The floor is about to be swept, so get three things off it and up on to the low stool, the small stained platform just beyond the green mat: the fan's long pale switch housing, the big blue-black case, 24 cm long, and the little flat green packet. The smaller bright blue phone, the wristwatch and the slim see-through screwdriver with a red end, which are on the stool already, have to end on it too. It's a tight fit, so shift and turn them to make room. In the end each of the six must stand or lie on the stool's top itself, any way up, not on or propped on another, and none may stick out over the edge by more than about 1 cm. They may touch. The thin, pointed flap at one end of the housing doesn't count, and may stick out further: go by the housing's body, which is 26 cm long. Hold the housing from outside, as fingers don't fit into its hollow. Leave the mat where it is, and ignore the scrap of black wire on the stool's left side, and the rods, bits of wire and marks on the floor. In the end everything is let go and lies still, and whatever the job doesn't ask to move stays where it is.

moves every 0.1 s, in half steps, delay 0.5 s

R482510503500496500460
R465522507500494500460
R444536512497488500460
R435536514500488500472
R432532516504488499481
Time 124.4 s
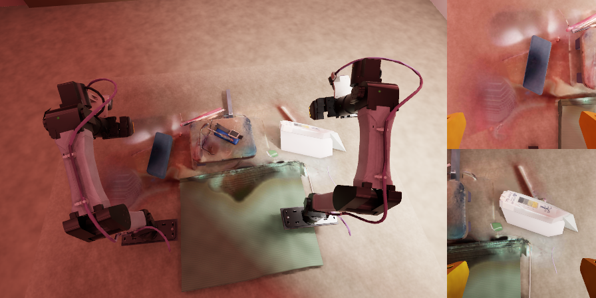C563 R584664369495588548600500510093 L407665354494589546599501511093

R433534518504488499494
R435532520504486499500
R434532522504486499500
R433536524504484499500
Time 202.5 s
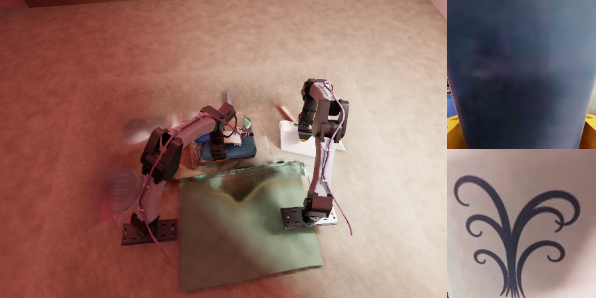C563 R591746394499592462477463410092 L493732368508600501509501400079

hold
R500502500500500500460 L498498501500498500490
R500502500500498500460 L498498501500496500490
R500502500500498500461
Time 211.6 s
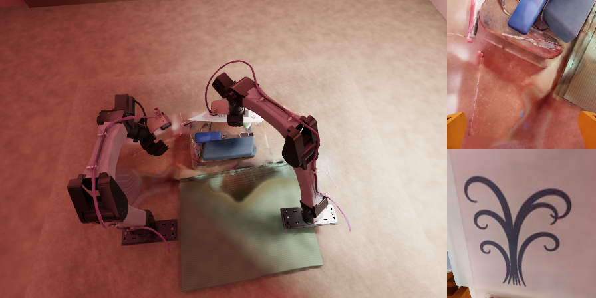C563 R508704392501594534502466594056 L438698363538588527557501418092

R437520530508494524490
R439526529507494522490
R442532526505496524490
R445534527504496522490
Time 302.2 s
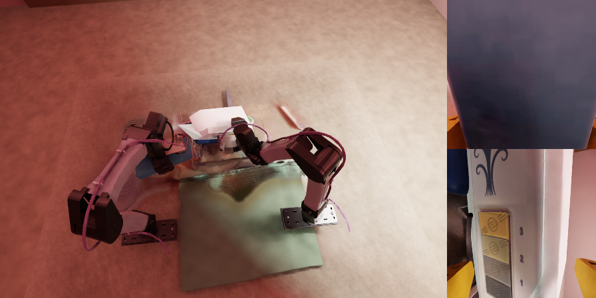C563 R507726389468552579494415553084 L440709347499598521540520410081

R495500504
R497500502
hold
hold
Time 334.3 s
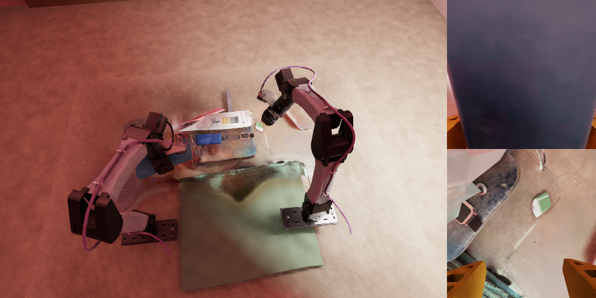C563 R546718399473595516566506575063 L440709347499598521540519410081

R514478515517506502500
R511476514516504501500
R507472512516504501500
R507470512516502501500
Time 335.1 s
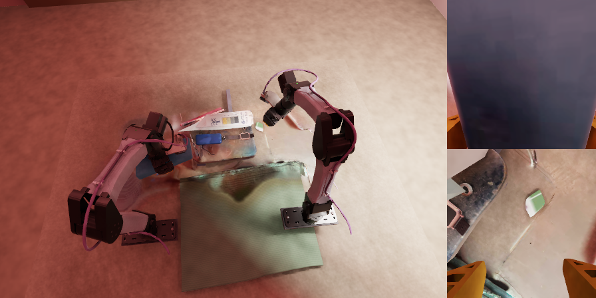C563 R548720401473595519570505572062 L440709347499598521540519410081

R505492506
R504504502
R502506499
R502506499
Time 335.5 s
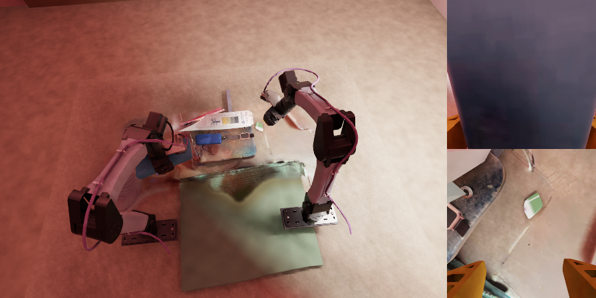C563 R549717401473593524570502572062 L440709347499598521540519410081

R502506499
R502506499
R502506499
R499506498
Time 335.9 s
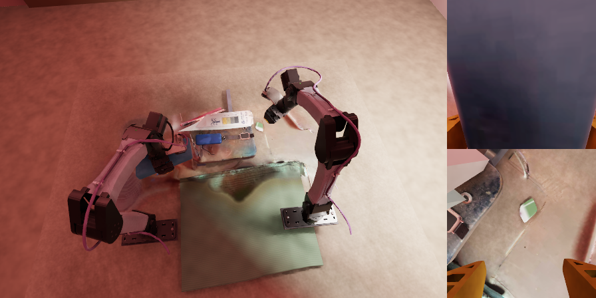C563 R549716402472592526570501571062 L440709347499598521540519410081

R499506498
R499504498
R499504498
R499504498
R499504498
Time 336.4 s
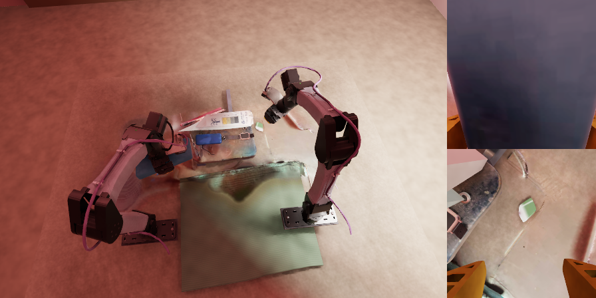C563 R549716402473593527570500571062 L440709347499598521540519410081

R499504498
R499504498
R499504498
R499504498
R499504498
R501514504495516496500 L521502504500502500490
R503522510491530494500 L540504510500504500490
R506528515487544490500 L562506518500506500490
R503524518487548490500 L578502526502508499490
R501512522488552491500 L581494537508506497490
R503504523488554491500 L581488541510504497490
R506502521488556491500 L581490541510504497490
R506508515486556491500 L581492541509504498490
R506510508482556493500 L581494541509506498490
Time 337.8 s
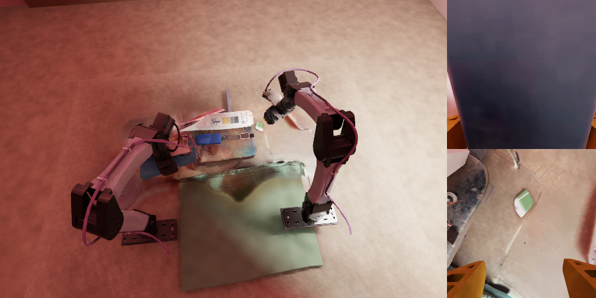C563 R550722403481595523581502558062 L447712346500599516534515407081

R506510508481556495500 L582494538509506498490
R505510506481556495500 L582494538510508500490
R504508502481556495500 L583494537509508498490
R502510499479556496500 L583494537509508498490
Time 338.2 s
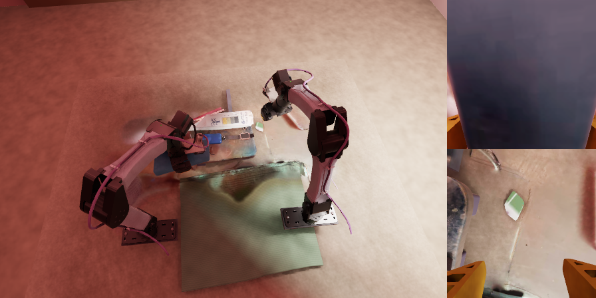C563 R550724407490597522594502535062 L460712350502599517529516405081

R502510496478556497500 L583494537509508498490
R502510496476556498500 L582496536509508498490
R502512493476554498500 L584500534507508500490
R503510490476554501500 L580506532507508500490
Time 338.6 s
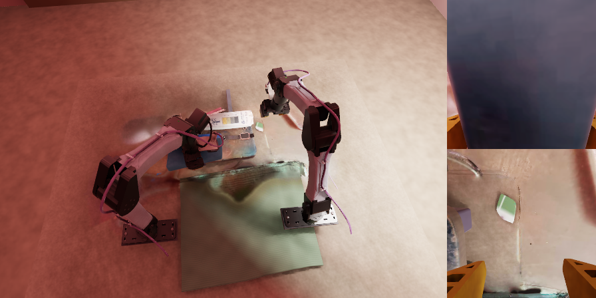C563 R551727410496599515600503509062 L472713354503599517522516404081

R502512486475554504500 L577512535507508500490
R499510486475556507500 L566520530506506501490
R498512487476556508500 L560524532507506500490
R499512488476556511500 L549526531507504500490
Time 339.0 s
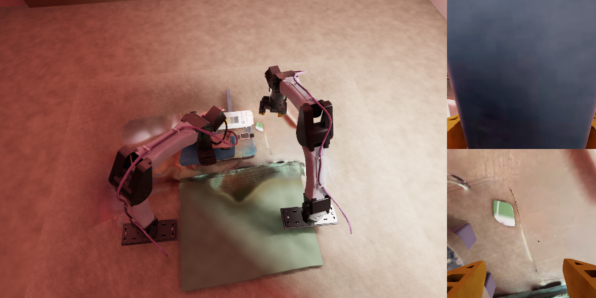C563 R550729412499600507598503482062 L485714358505598518516517403081

R500512487475558514500 L545524529507504500490
R499512486476558515500 L539522528508504497490
R496512485476558515500 L536520528508504497490
R493512488478556517500 L530518523509504496490
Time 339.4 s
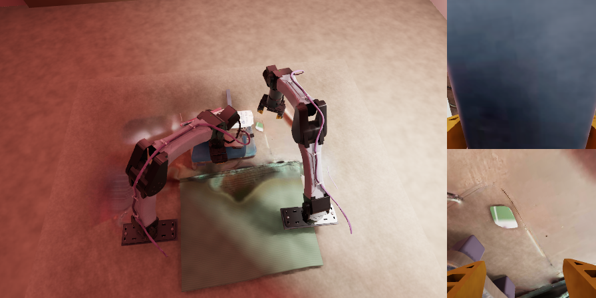C563 R549732413498600500591502458062 L495719361505598517511516402081

R490512490479556519500 L526518521508504497490
R490512490480556520500 L523516517508504497490
R490512493481556522500 L519518515506504498490
R489518496481556522500 L516520511507504500490
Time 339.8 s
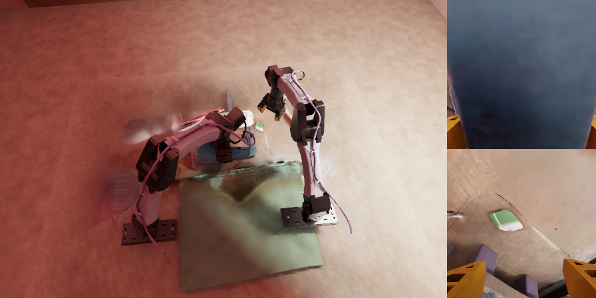C563 R550735414492599494576502435062 L498725364505599516510516402081

R489524496483556523500 L513520510506504501490
R488526497485556524500 L510516507
R486524498488556524500 L507516502
R483510508494556525500 L506514501
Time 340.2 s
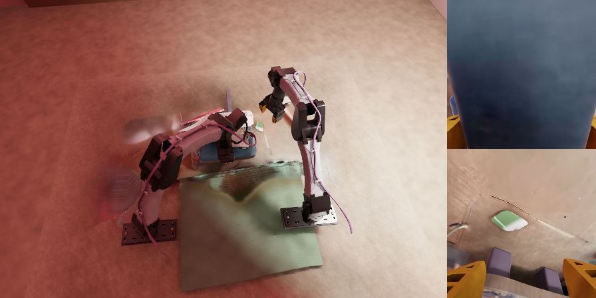C563 R549736414482598491556503417062 L500728366506598517510517402081

R482492519502556526500 L506512501
R481478527508558527500 L506512501
R481468532512558526500 L506512501
R481468535515556526500 L503510500
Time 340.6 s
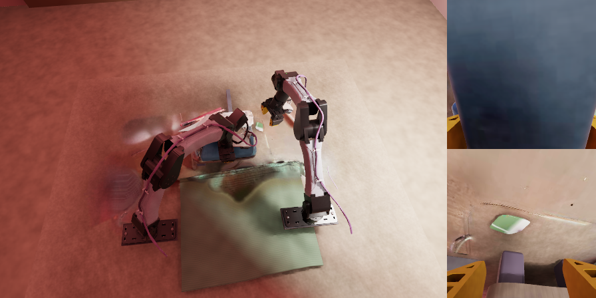C563 R549744412473595488532497405062 L501729367507598519510518402081

R481472535514550525500 L502506499
R484472532514538522500 L500504500
R485472534513526518500 L497504500
R486470528511516514500 L497502500
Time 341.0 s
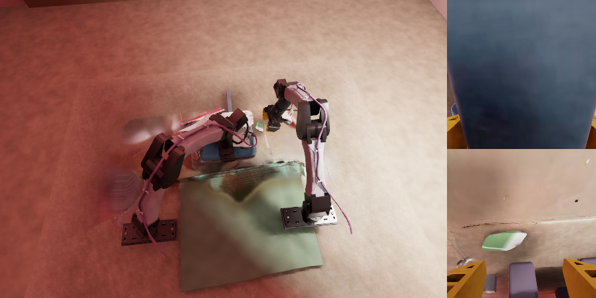C563 R548750411463593493506495400062 L502729367507598519509518402081

R488466524511510512500 L496502498
R489472516508506511500
R490478510507504510500
R490476507506502508500
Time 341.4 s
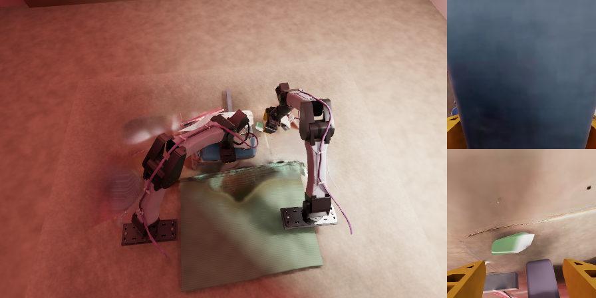C563 R547753413457590503485496401062 L502730367506598520508519402081

R492474506506500508500
R491472504503500508500
R491472502503500508500
R491472502503500508500
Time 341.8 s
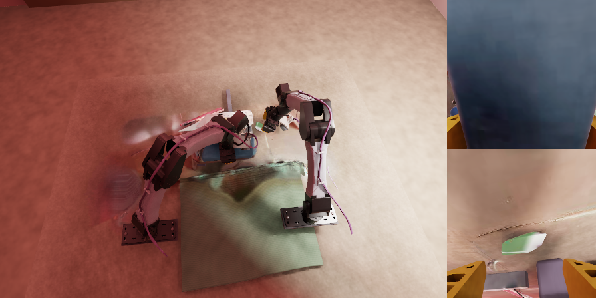C563 R546754415456589507481499402062 L502731367506598520508519402081

R491472502503500508500
R492472503503500508500
R495474504504500505500
R498480504
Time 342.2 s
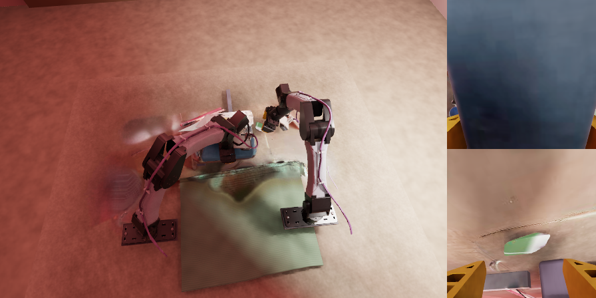C563 R546754415456589508481500402062 L502731367506598520508519402081

R500490500
hold
R503506498
R503506498
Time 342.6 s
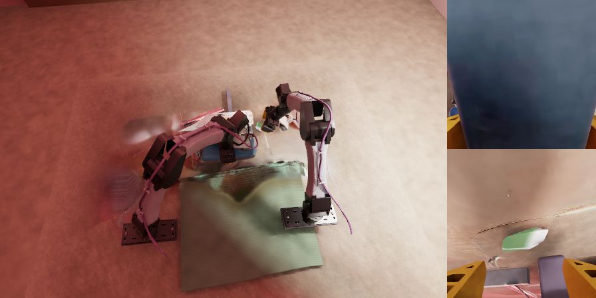C563 R545752416453588509481500402062 L502731367506598520508519402081

R503504498
R503504498
R503504498
R503504498
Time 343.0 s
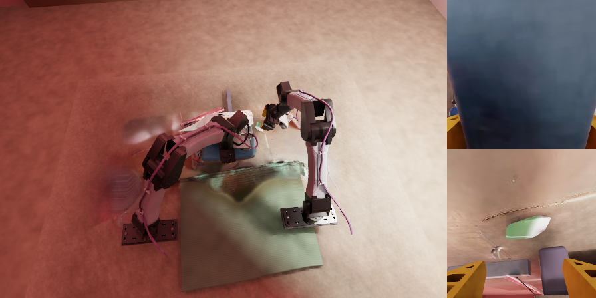C563 R545750416453587510480501402062 L502731367506598520508519402081

R502504499
R500504497
R500504497
R500504497
R500504497
R500504497
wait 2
R497516500 L501504502
R496530501 L502508503
R491540502 L502514506
R490548503 L502518506
R488556501 L504520509
R490560500 L504522509
R490556500 L506524511
R488552501 L504524512
R487548502 L504522512
R486548501 L504518512
R487542500 L504516512
R487536500 L502516513
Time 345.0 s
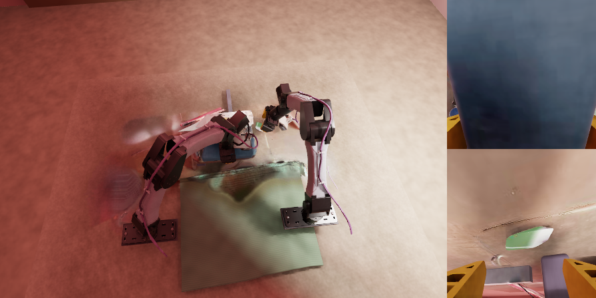C563 R545754416453587510480500402062 L502731367506598520508519402081

R489530498500498500470 L504518512
R489530498500498500470 L503516510
R489530498500498500484 L502514509
R490530497 L500514507
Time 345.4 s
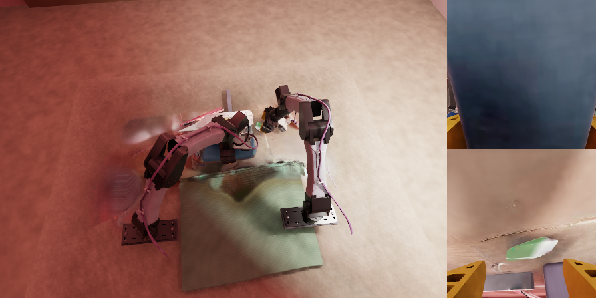C563 R545757417452587510479500402062 L502732367506598520507519402081

R490526497 L502514506
R495516496 L500514507
R499504496 L499514506
R502498493 L499514506
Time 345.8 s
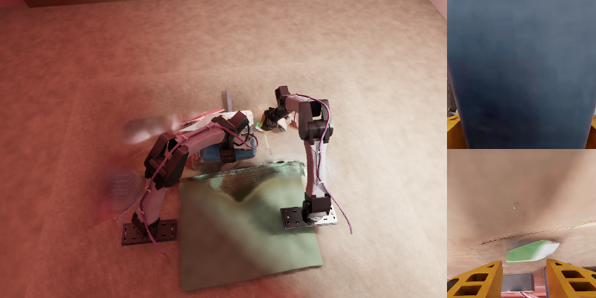C563 R544758417452587511479501402033 L502733368506598520507519402081

R507482492 L501512504
R510472493 L500512503
R510466493 L498510501
R512458493 L498508501
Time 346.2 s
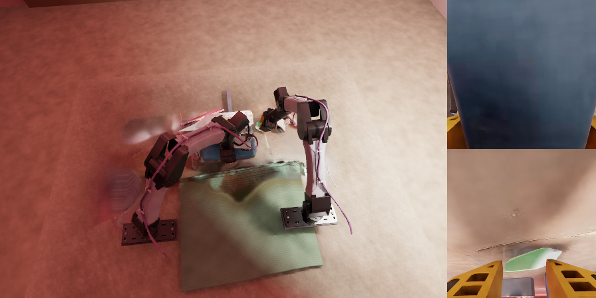C563 R543759417452587511480501402033 L503733368506598520507519402081

R514452492 L497508500
R514448492 L497506500
R514442492 L497506500
R514436495 L497506500
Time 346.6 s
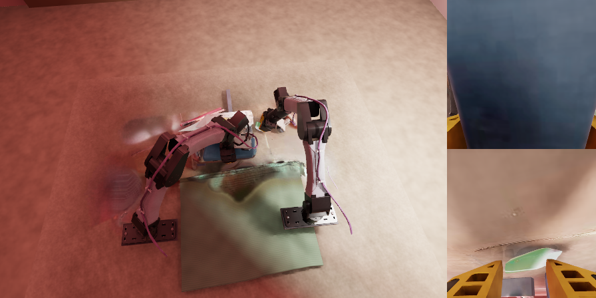C563 R543759417452587511480501402033 L503734369507598520507519402081

R513432498 L497506500
R514428505 L497506500
R513430508507498500500 L497504500
R513434510507498500500 L497504500
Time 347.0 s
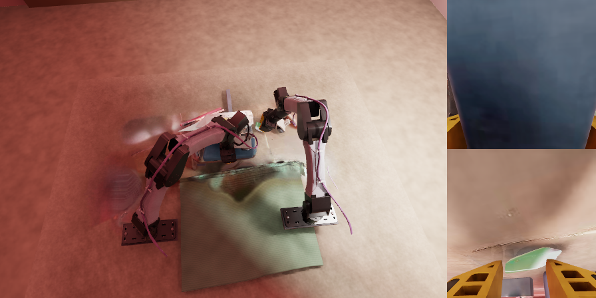C563 R544759416452587509480499402033 L503734369507598520507519402081

R511436512510498500500 L497504500
R512438513510498500500 L497504500
R511438514510498500500 L498504501
R511438514510498500500 L497504500
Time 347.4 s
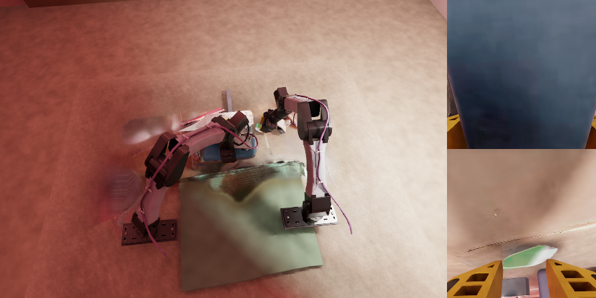C563 R544758414453588506480496402033 L503734369507598520507519402081

R511444514510500500500 L497504500
R508458514507500500500 L497504500
R504478509 L497504500
R502498503 L497504500
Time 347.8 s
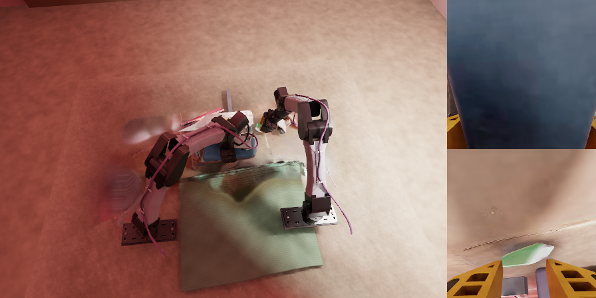C563 R544757414453588506480496402033 L503734369507598520507519402081

R500504503 L498504501
R499504506 L497504500
R499504506 L497504500
R500506503 L498504501
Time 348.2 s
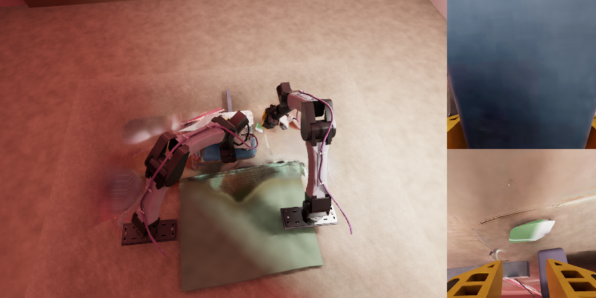C563 R545750415452587509481500402033 L503734369507598520507519402081

R500508500 L497504500
R500508500 L497504500
R500508500 L498504501
R500508500 L497504500
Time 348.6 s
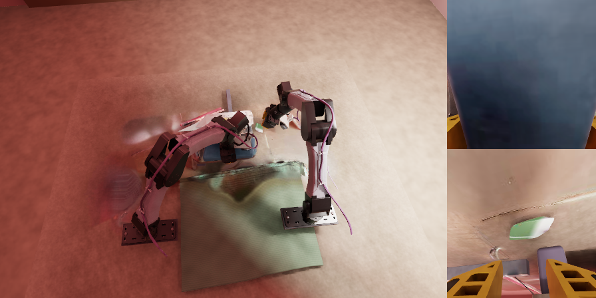C563 R545749416452587509481500402033 L503734369507598520507519402081

R502508499 L497504500
R500508500 L497504500
R500508500 L497504500
R500508500 L497504500
R500508497 L497504500
R500510497 L497504500
R500508497 L498504501
R500506497 L497504500
L497504500
L498504501
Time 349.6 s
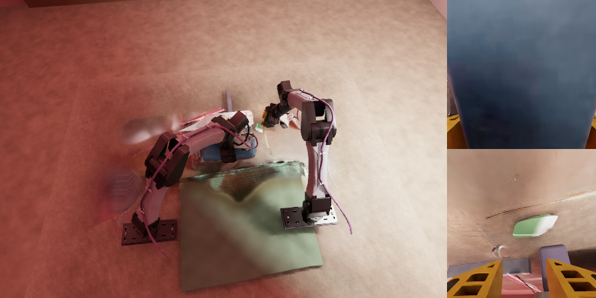C563 R545749416453588510481501402033 L503734369507598520507519402081

L497504500
R498510497500500500533 L498502501
R494520495500500500533 L497500502
R491530492500500500519 L498500504
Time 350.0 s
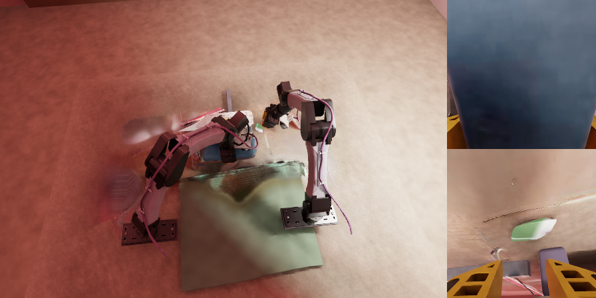C563 R545750416453588509481500402033 L503734369507598520507519402081

R490538487 L498498504
R492544483 L498500504
R490544483 L496500505
R488534487 L496500505
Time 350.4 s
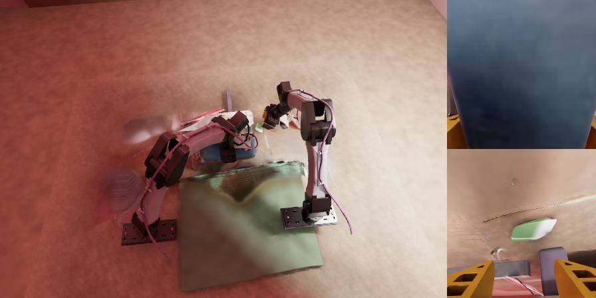C563 R545750416453588510481500402065 L503734369507598520507519402081

R486530488 L498500504
R487528490 L498502504
R489528488 L498502504
R489530486 L496502505
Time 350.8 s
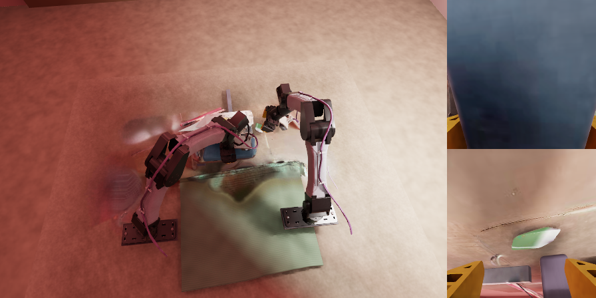C563 R545754416453588510481501402066 L503734369507598520507519402081

R491532484 L496502505
R491526484 L498502504
R491526484 L498502504
R491526484 L498502504
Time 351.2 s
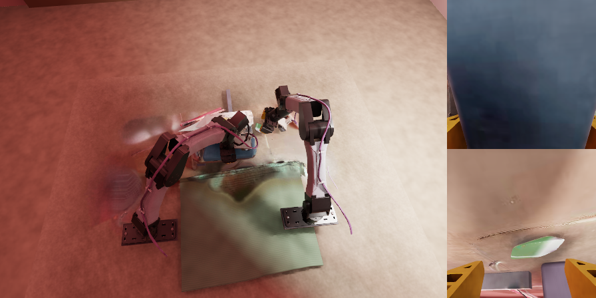C563 R544756416453587511481502402066 L503734369507598520507519402081

R491524484 L496502505
R491522484 L496502505
R492518483 L498502504
R494516485 L498502504
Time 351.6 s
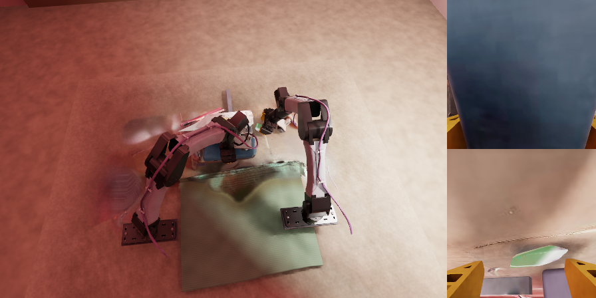C563 R544759416453587511481502402066 L503734369507598520507519402081

R494516485 L498502504
R494516485 L496502505
R495512486 L496502505
R496508491 L498502504
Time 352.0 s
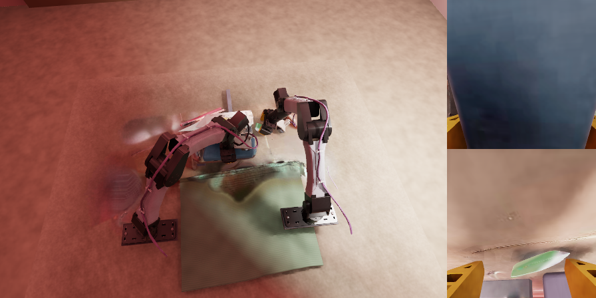C563 R544760416453587511481502402066 L503734369507598520507519402081

R498504494 L498502504
R498504494 L498502504
R498504494500500500488 L497500502
R497504490500500500488 L498498501
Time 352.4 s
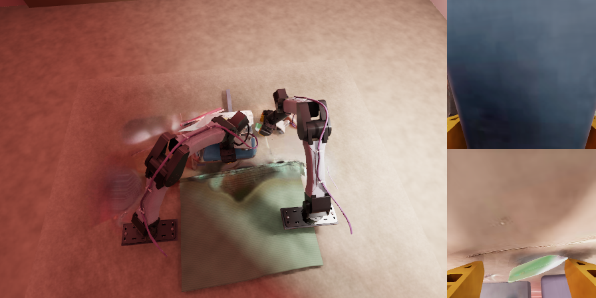C563 R543761415453588510480501402066 L503734369507598520507519402081

R498504491500500500460 L497498500
R500502493499498498463 L498496497
R502502496500498497475 L498496497
R502502496500498497475 L498496497
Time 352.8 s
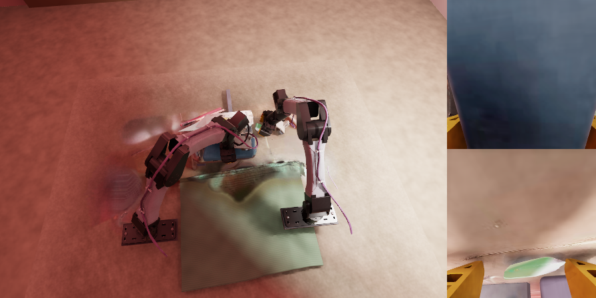C563 R543761415452587510480500402062 L503734369507598520507519402081

R502502496500498497475 L498496497
R502502496 L498496497
R504496495 L498496497
R505490494 L498496497
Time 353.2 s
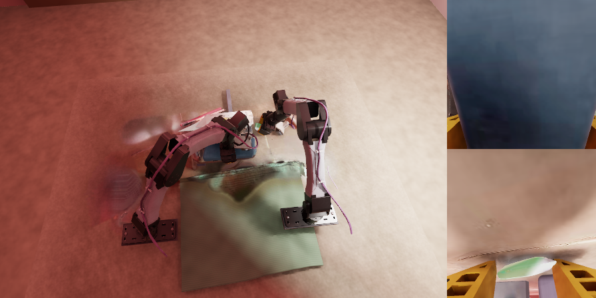C563 R542761415451587510480500402044 L503734369507598520507519402080

R508478494 L498496497
R511468494 L498496497
R512464493 L498496497
R514458492 L498496497
R515452494 L498496497
R515446494 L498496497
R515442496 L498496497
R514436499 L498496497
R512432503 L498496497
R510432507507498500490 L498496497
R510438507507498500490 L498496497
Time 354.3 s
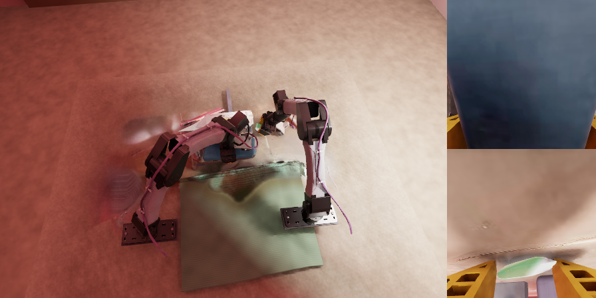C563 R543761413452587509480499402044 L503734369507598520507519402080

R512444509507498500490 L498496497
R510448507506498501490 L498496497
R509448508507498500490 L498496497
R510448510507498500490 L498496497
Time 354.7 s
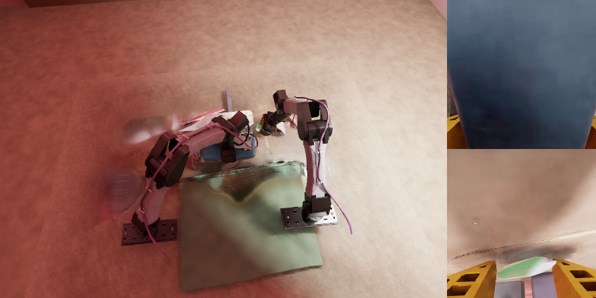C563 R543759412453588507480497402044 L503734369507598520507519402080

R510452513508500501490 L498496497
R508464511506500501490 L498496497
R505484506 L498496497
L498496497
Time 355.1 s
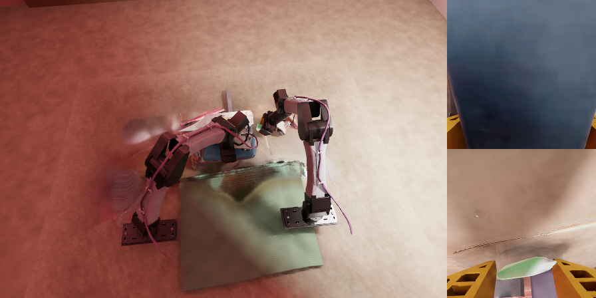C563 R543758412453588507480497402044 L503734369507598520507520402080

R497502502 L498496497
R496502505 L498496497
R496502505 L498496497
R496502505 L498496497
